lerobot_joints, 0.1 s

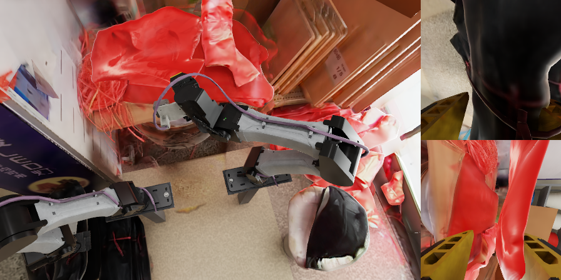R joints 53 55 33 -7 32 -75, 255 -3 615, 87 27 -42, 39 15 91, 56. L joints 109 129 32 24 13 108, -56 474 271, 12 34 -93, -1 -94 -35, 79. Camera -198 11 1313, 37 -9 -93, -22 -98 0
{"right_j1.pos": 52.8, "right_j2.pos": 55.0, "right_j3.pos": 32.6, "right_j4.pos": -7.3, "right_j5.pos": 31.9, "right_j6.pos": -74.7, "right_grip.pos": 59, "left_j1.pos": 108.7, "left_j2.pos": 129.3, "left_j3.pos": 32.2, "left_j4.pos": 24.4, "left_j5.pos": 13.1, "left_j6.pos": 108.3, "left_grip.pos": 84}

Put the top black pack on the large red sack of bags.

{"right_j1.pos": 53.3, "right_j2.pos": 54.3, "right_j3.pos": 33.3, "right_j4.pos": -6.6, "right_j5.pos": 32.9, "right_j6.pos": -74.4, "right_grip.pos": 18, "left_j1.pos": 108.3, "left_j2.pos": 124.8, "left_j3.pos": 32.6, "left_j4.pos": 20.4, "left_j5.pos": 11.9, "left_j6.pos": 107.3, "left_grip.pos": 41}
